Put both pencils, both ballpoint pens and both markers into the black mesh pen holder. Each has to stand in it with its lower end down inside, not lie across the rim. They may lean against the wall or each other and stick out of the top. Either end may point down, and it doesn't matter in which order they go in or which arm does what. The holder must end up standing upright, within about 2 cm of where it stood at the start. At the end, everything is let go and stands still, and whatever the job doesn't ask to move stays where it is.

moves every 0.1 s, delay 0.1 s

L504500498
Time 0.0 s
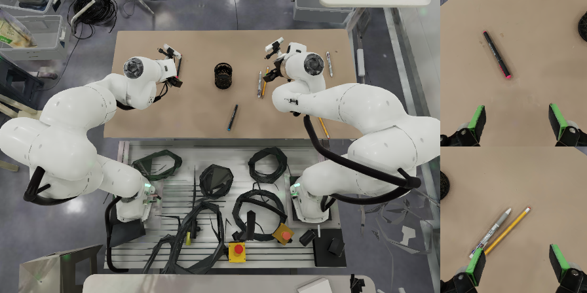C572 R556756424482584551581484556080e601649298 L443762419518587546583512445080e396649299

L508501496499499501500
L519502492497498502500
L526503490495497503500
L539505485492496503495
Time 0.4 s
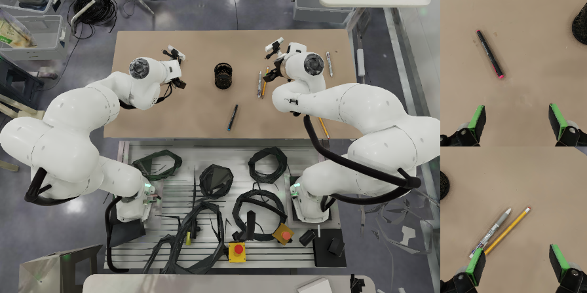C572 R556756424482584551581484556080e601649298 L449762417516589544584511446080e398649299

L545507482490494504495
L552508479488493506490
L554508480487493506495
L554510480485492506490
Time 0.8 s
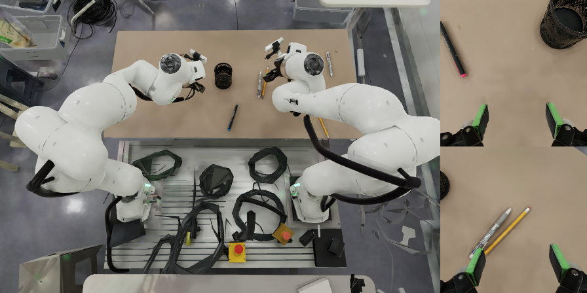C572 R556756424482584551581484556080e601649298 L469765408508595530587508452071e404650305

L553511480485492505495
L554510479485493505488
L554510478484493505492
L551511479484493505488
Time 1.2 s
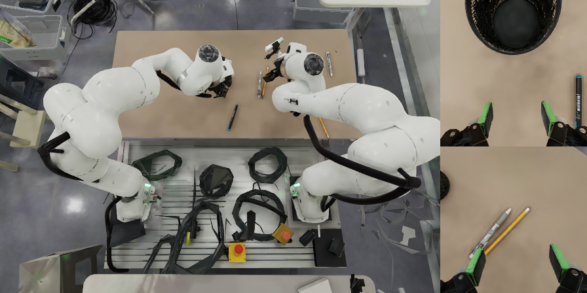C572 R556756424482584551581484556080e601649298 L492770399499600508592504461060e413654321

L550511482485494504494
L541509485488495503494
L533507487490496502500
L520504492494497501500
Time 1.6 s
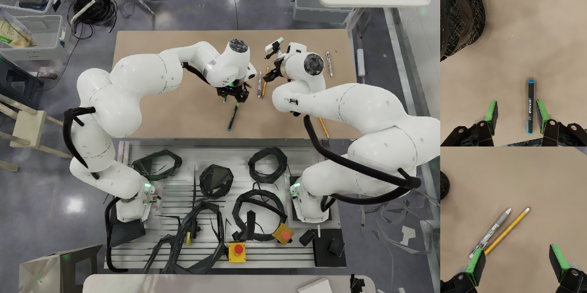C572 R556756424482584551581484556080e601649298 L511775392495599488595501468050e422662336

L512503495497498501500
L505501498
hold
hold
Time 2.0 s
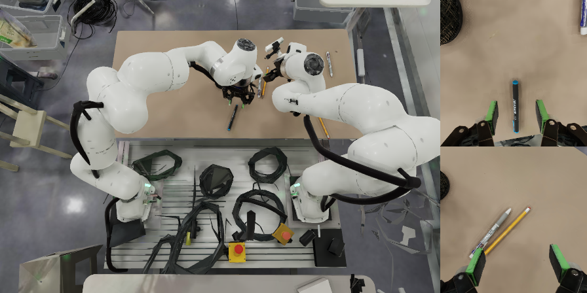C572 R556756424482584551581484556080e601649298 L516776390495599484595500470050e426665340

hold
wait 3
R504501497499501500500 L500508501500501500485
R508502495498501499500 L500516502500501500485
R518504488495503498500 L501520502500501500488
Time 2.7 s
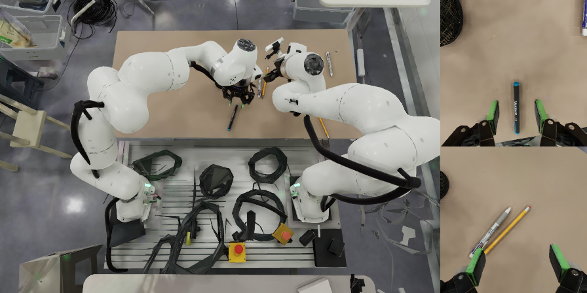C572 R557757423482585550582484555080e601649297 L515778391494598484595500470043e426666341

R525505483493504497500 L500517501
R535508476489507496493 L500509500500500499465
R541510472486508496493 L500506500500500499465
R545512470483509495489 L500503500500500500468
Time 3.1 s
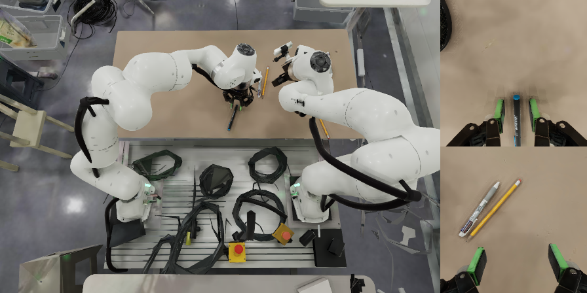C572 R569760416490591539585488551075e602650291 L515784391494598484595500469028e427668343

R545513470482510496494 L500502499500500500477
R544515471481510496489 L501501499500500500485
R543516472481509496493 L500501500500500500491
R541517473481509497488 L500495500501500499491
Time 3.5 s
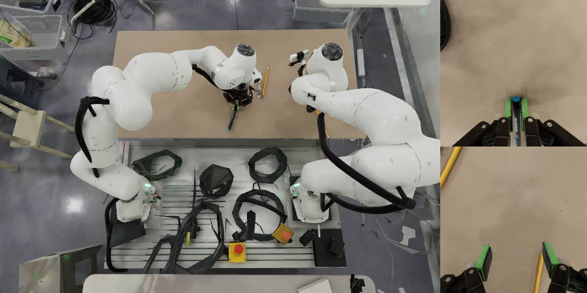C572 R589767403500599514591494540062e603650289 L515784391494598483595500469009e427668343

R539517475481509497493 L500490500502500499491
R533514480485507498493 L498475503506499498491
R526512485489505499500 L496465505509497497491
R516509490493503500500 L493453512515496495491
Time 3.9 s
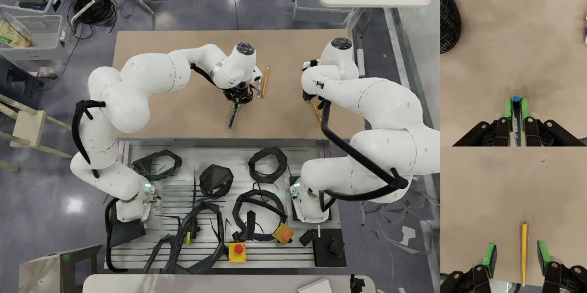C572 R604774394505599489595499530051e602649296 L516778393496599489596500470009e425665339

R511506494495501500500 L490449517518495494491
R504502499 L488448523521495494491
R502500499 L488451526522494494491
L489456529524494494491
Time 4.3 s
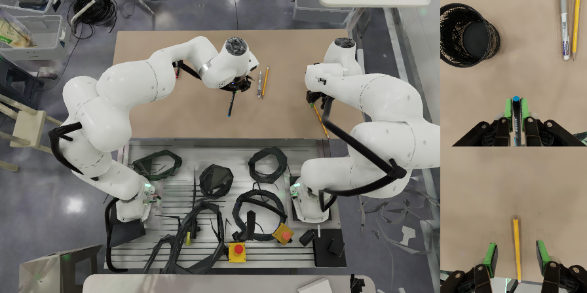C572 R608776392504598483596501528050e602649300 L512755401504598517597500478009e417655323

L488459528525494494491
L487463528525494495491
L487466529525494496491
L489472530524494496491
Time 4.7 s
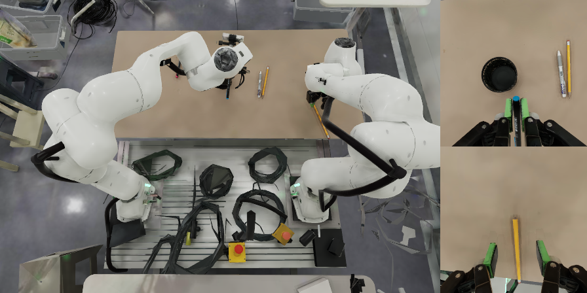C572 R608776392504598483596501528050e602649300 L507738414507585551599500487009e411651312

L490476530524494496491
L491483529523494497491
L493486529522495498491
L495493527518496499491
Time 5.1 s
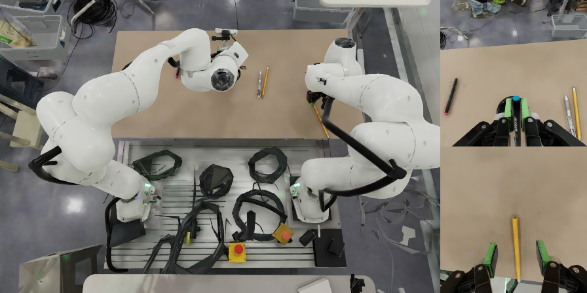C572 R608776391505598483596500528050e602649299 L503728426504563578600500495009e410651311

L497496525514496499491
L498500518509498499491
L499500512505499500491
L499500505
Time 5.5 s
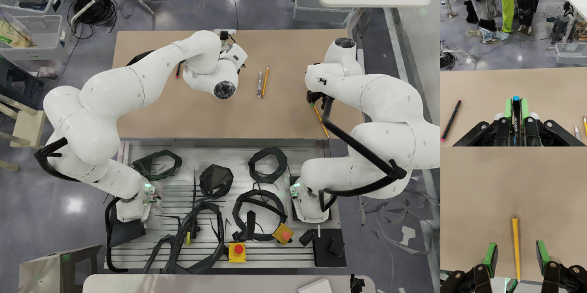C572 R608776391505598483596500528050e602649299 L501727435500548588600500500009e412652316

hold
hold
hold
hold
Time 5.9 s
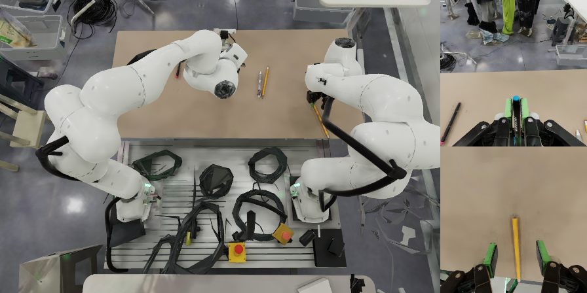C572 R608776391505598483596500528050e602649299 L501726436500547588600500500009e412652316

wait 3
R501508494500500500485 L499508499
R502515488500500500485 L499515499
R502519490501500500488 L500529499
R500517496 L501538499
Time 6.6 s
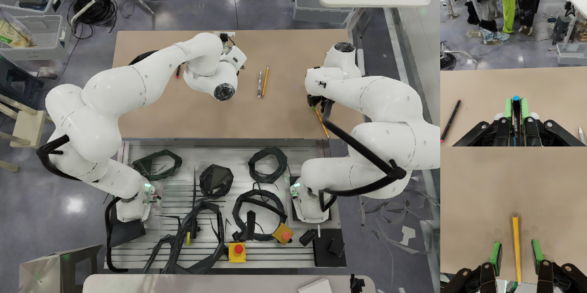C572 R609780388504598483596501528037e602649300 L500731435500548588600500500009e413653318

R500512500500500500465 L501543499
R500509501500500499465 L501540499
R500503502500500499468 L501529500
R500501501500500500477 L501522500
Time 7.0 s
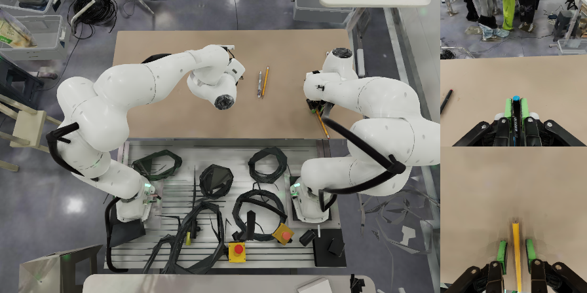C572 R609784388505598483596500528019e602649302 L500748435499548588600501500009e416655325

R499501501500500500485 L501513501
R499501500500501500494 L501510501
R499496501501501501494 L500506500501500500514
R499490501502501501494 L501502500501500500512
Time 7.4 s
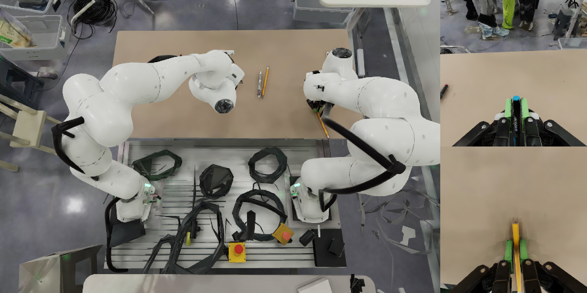C572 R609784388505598483596500528006e602649300 L500754435500548588600501500009e418657328

R495475504506501502494 L501500500501500499512
R492464506509502502494
R481453512513503503494 L500496498
R472449516515504504494 L499491494
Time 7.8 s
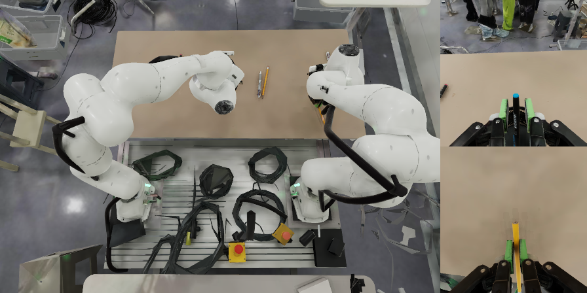C572 R607772391502600494597499526006e603650289 L501754435500547588600500500021e418656327

R462450521517504504494 L494481489496500500500
R460453523517504504494 L489475486491501501500
R455458526518504503494 L481477492485502501500
R453461526518504503494 L475485499481502501500
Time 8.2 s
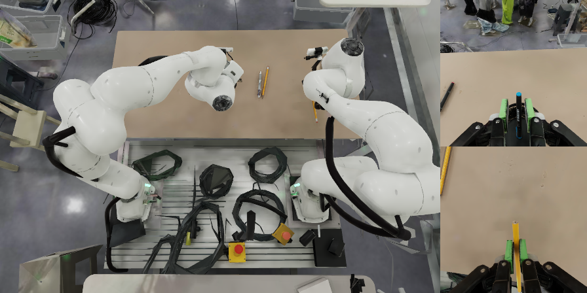C572 R591751400496598520598500520006e603654273 L498746431500554584600500499021e414654321

R450464526518505503494 L473496507479502501506
R449466525518505503494 L475499509480502501506
R447469526517504502494 L476505510480502501509
R445472526517504502494 L476506512480502501505
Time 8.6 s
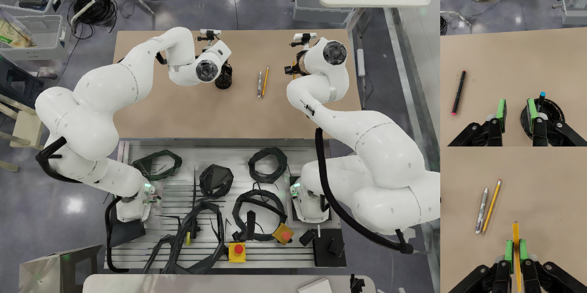C572 R570735410494589545599500514006e601656268 L487744433502575566600500497028e409652317

R445475527517505501494 L474509517480502501508
R445478528517505501494 L473513520479502502500
R443481527516504500494 L470518524477502502508
R444483527516504500494 L468520527476502502505
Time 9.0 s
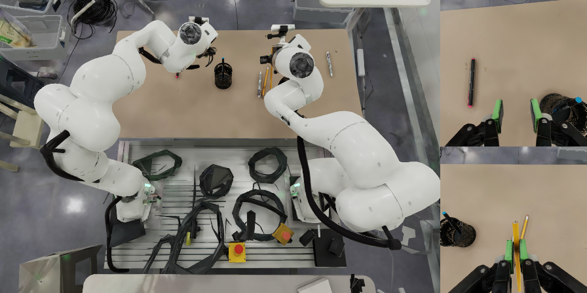C572 R546724419494575566600500509006e590656271 L474750440502592540600501495037e408653323

R445487527515505500494 L466525530476503502509
R444490526514504500494 L467529532476503502505
R444492526513503500494 L469532532478502502507
R445493526512503500494 L470533531480502502500
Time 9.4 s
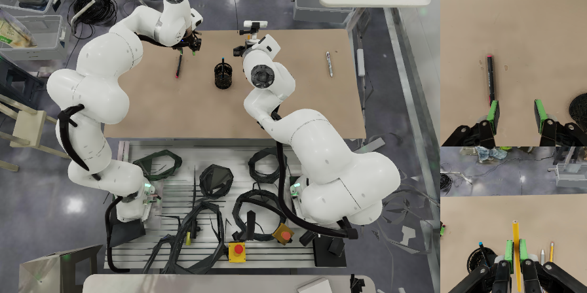C572 R522719429497559581600500504006e570660276 L458762451500600506600500491047e409662342

R453497523510503500494 L477530524485502502500
R459499520508503500494 L482526520488501502500
R473499514505502501494 L490516512493500501500
R483500509 L494510509496500501500
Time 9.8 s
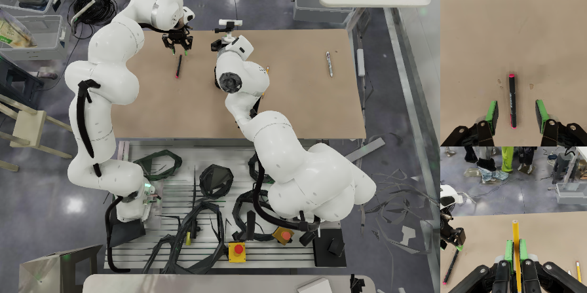C572 R504718436500548588600499501006e552669279 L448775459498599485599500489050e409675360

R493499503 L497502504
R497499501
hold
hold
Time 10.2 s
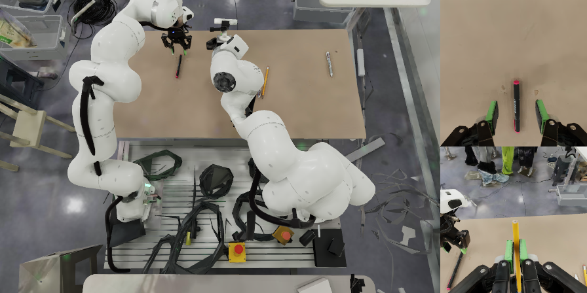C572 R501718438500547588600500500006e549671281 L447776461498598483599500489050e409679363

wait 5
R501507499 L501508501500500500485
R502514498 L501516503500501500485
R504528498 L501520503500501500488
R505537498 L501518503
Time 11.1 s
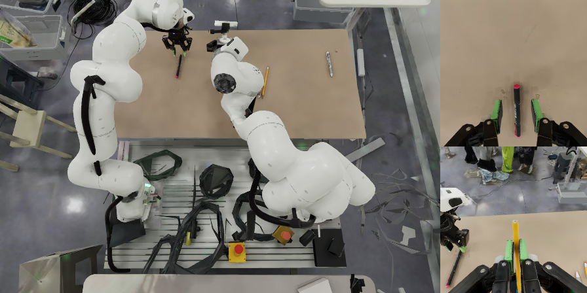C572 R501722437500548588600500500006e548672281 L447780461497598482599501489036e410680364

R505542498 L501509502501500499465
R504539499 L501507501501500499465
R502528500 L500504500500500500468
R501521501 L500502500500500500477
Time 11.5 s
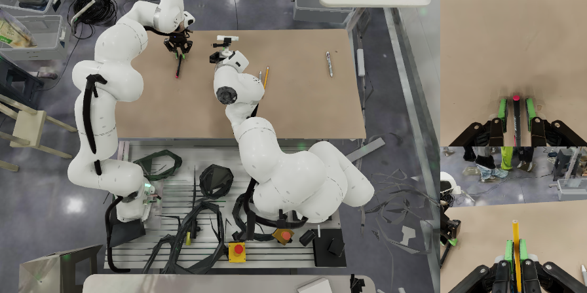C572 R503739436500548588600500500006e542678281 L447784462498599483599500489019e410682365

R500513500 L500501500500500500485
R500511500 L500501500500500500492
R500505500501500500515 L500496500501500499492
R501502501501500500515 L501491500502500499492
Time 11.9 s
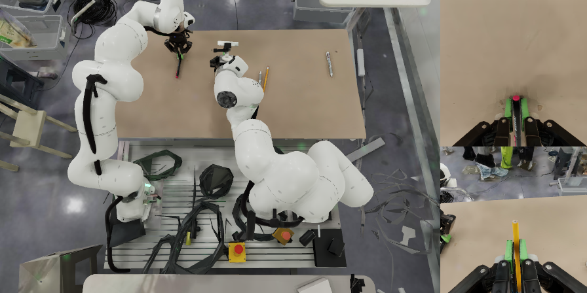C572 R503744436500548588600500500007e539681282 L447784462498599483599500489009e410681364

R501500500501500500514 L502477499506499499492
R501500500501500500506 L504467498509499498492
R501497496 L510455494514499498492
R501494491 L515451491517498497492
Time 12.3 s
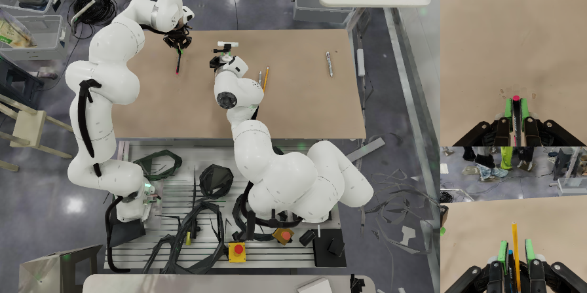C572 R503745436500547588600500500021e539681281 L449773462499600494599500489009e409673357

R509493483494501500500 L522451488521498497492
R518495477488503500500 L524454486523498497492
R531504483479504501500 L528459483523498498492
R540513492476505502500 L529461482523497498492
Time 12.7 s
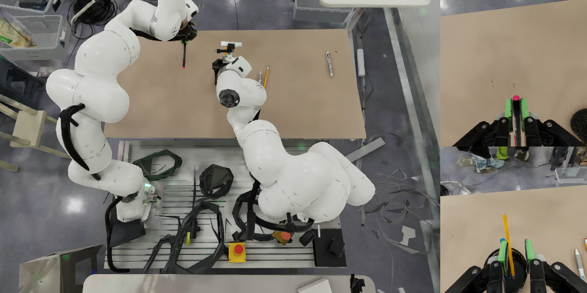C572 R508743430503557582600500497021e548673281 L459751459502597525600500492009e408659338

R546524502474505503510 L530465481523497498492
R546527506475504503510 L530469480523498498492
R544530509477504503513 L529476480521498498492
R543530513478505503506 L529479481520498498492
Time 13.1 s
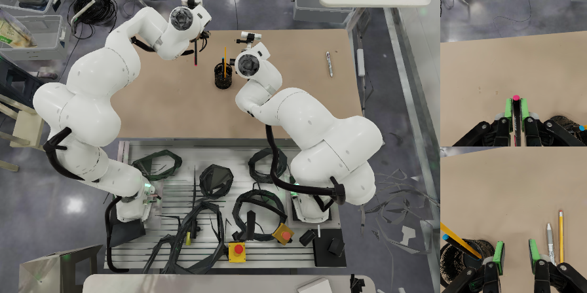C572 R528754431506583555599501489032e569656299 L473736451503584555600500495009e407653322

R535525512483504502511 L529482481519498499492
R525519511487502502506 L531484480518498499492
R522520508489502502510 L532488479518498499492
R515517505492502501505 L518495488510498499492
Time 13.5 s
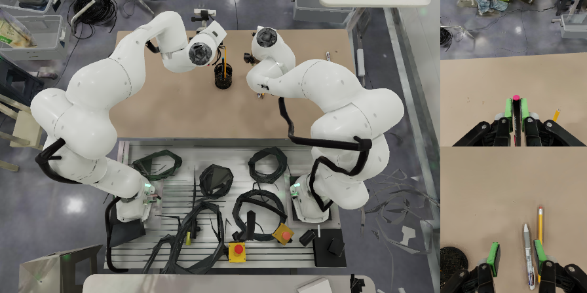C572 R542763436506594534599500483044e580653317 L486728444502566575600500498009e408651316

R521518509490502502505 L519496488510498499492
R520521508489502502500 L522496489511499500492
R527524513489502503500 L533497482514499500492
R516515510493501502500 L523502488508499500492
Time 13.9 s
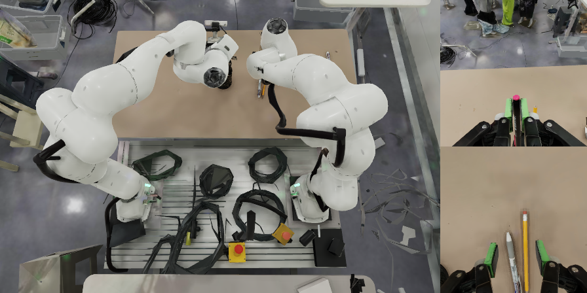C572 R552772440504598519598500479049e574657323 L496726438500552585600500499009e410651315

R507510504495501501500 L512501497504500499492
R503504502 L503501501
R502502500 L503501499
R500501500
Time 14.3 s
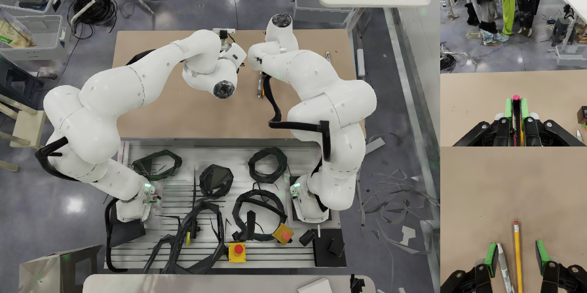C572 R555775442503599513598500478049e570660327 L501726436500547588600500500009e412652316

hold
hold
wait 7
R501503502496500501500 L500507499
R502505505491500503500 L500513498
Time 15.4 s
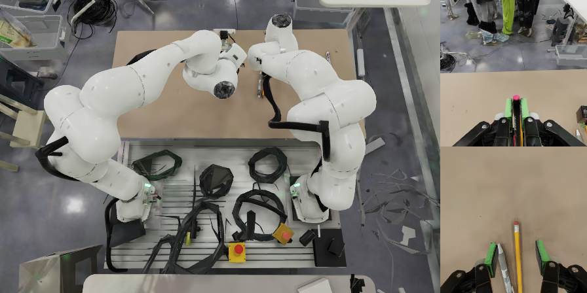C572 R555776442503599513598500478049e569661328 L501727436500547588600500500009e412652316

R501507507487499504492 L499528495
R499506507486499504492 L499536493
R498507503487500503489 L500541493
R499506503489500503495 L501538496
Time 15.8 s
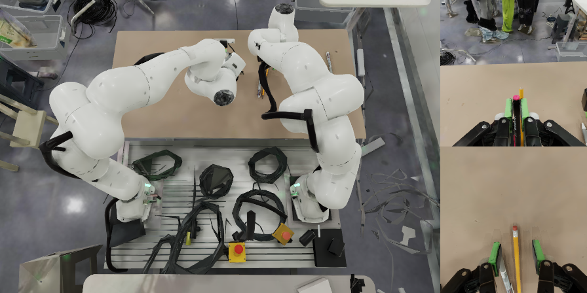C572 R556779443499600495598500478040e565666336 L501739434500548588600500500009e414653320

R499508502491500503500 L500528498
R499509503493500502500 L499521499
R499509502497499501465 L500512499
R499507501499499500465 L500510499
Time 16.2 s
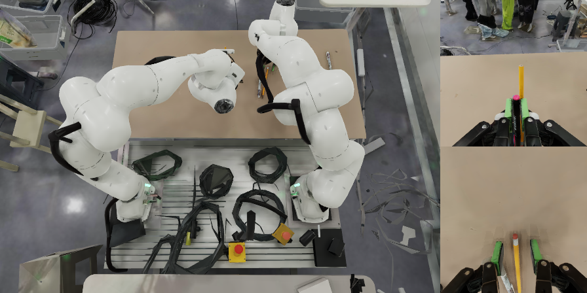C572 R556783444496599483598500479033e563672343 L501750433500547588600500500009e417655325

R499502499500500500468 L500506499501500500514
R500500500500500500477 L499502500501500500513
R500499499500500500486 L499500499500500500512
R500499499500500500494
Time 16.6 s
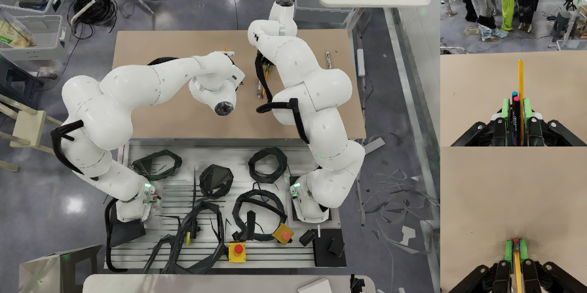C572 R555784444496599483598500479007e562673344 L501752433500547589600500500019e418656326

R499493499501500500494 L499497495
R499488499502500499494 L498494491
R496474500505499498494 L493488482497502501500
R495464500508499497494 L488485477493504501500
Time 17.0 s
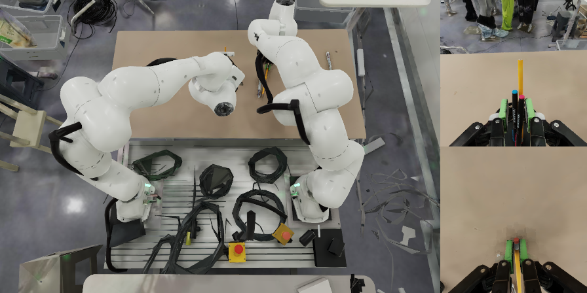C572 R555781445497599486598500479006e563671341 L501751431501547588600500499022e416655323

R488450500512498497494 L477484478488508501500
R485445500515498496494 L469487482484511502500
R479444500518497495494 L466494488484510502507
R477447500519497495494 L471496492485509503507
